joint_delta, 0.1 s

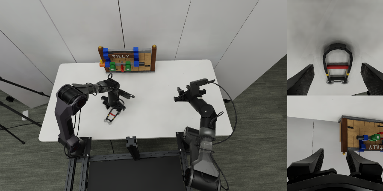R joints -21 36 -21 53 37 -65, 233 -280 239, 85 19 -49, -22 97 0, 46. L joints -39 115 -63 -3 59 -5, 217 126 36, -23 14 -96, -52 -85 0, 76. Camera -171 -48 936, 47 -2 -88, -5 -100 0

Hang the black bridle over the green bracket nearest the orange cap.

R500500500500500500501 L494519525503453496501
